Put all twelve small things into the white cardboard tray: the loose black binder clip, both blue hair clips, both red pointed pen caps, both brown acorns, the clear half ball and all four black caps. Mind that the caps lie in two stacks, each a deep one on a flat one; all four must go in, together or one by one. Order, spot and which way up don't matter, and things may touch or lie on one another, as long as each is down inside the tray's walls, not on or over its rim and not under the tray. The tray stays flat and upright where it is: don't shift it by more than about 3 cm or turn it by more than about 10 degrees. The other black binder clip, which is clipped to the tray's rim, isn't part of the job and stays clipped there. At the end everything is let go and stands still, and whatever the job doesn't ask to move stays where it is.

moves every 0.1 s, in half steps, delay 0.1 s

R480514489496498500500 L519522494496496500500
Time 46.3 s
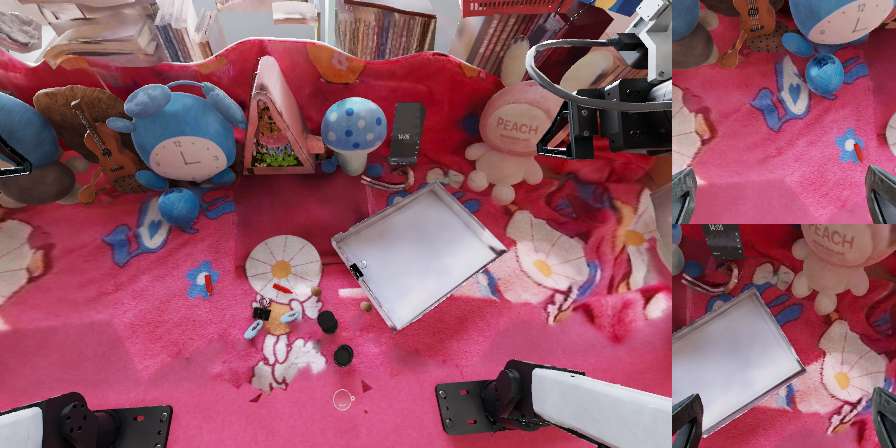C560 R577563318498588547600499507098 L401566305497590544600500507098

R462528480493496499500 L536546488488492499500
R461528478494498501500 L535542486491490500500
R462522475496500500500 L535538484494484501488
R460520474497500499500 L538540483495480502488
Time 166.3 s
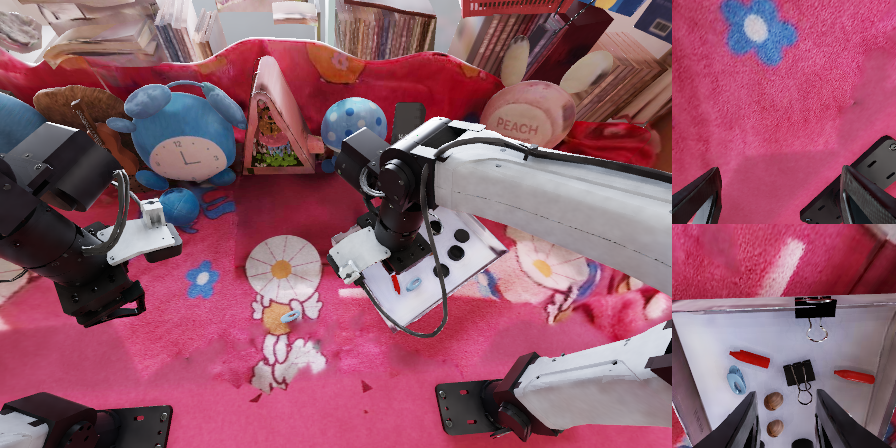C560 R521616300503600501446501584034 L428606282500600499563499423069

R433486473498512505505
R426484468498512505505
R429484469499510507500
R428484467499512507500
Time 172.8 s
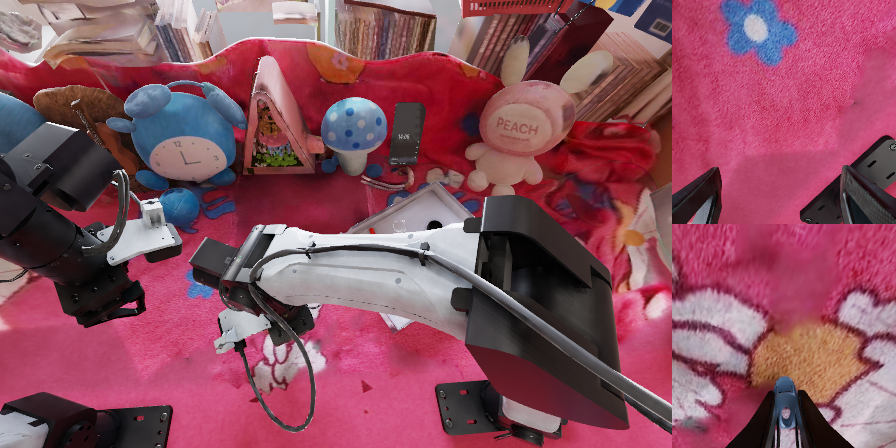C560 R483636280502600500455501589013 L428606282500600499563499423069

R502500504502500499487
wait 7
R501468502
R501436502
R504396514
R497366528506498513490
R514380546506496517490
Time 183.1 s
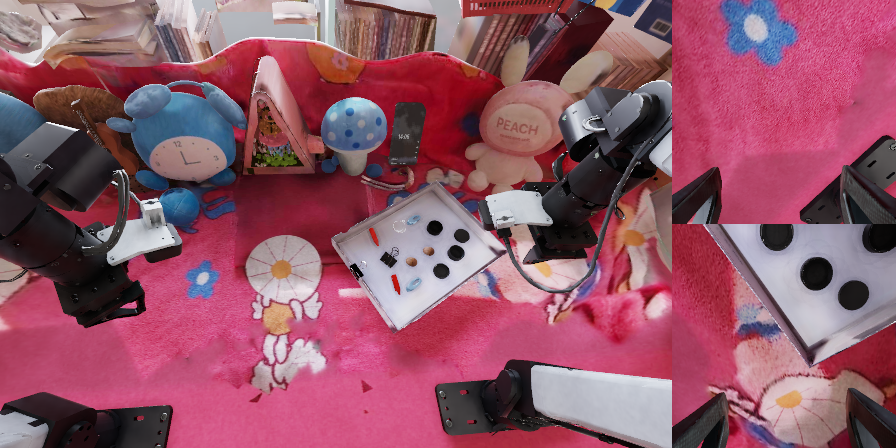C560 R579606306501600499497501600069 L428606282500600499563499423069

hold
hold
hold
hold
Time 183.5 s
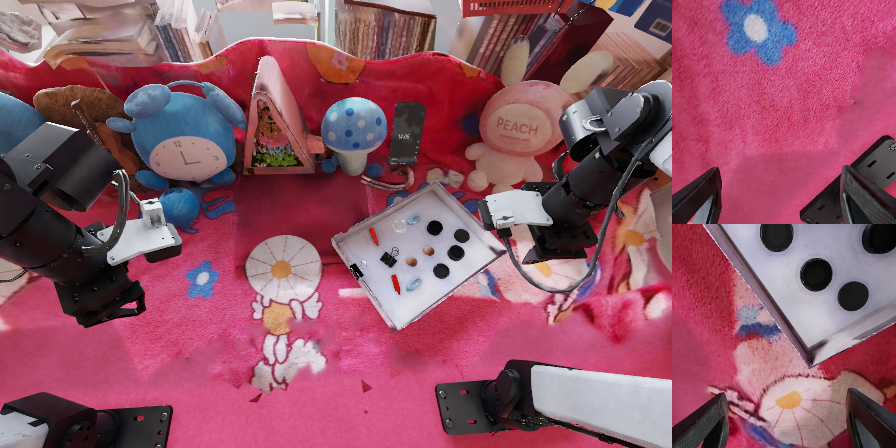C560 R579606306501600499497501600069 L428606282500600499563499423069

done
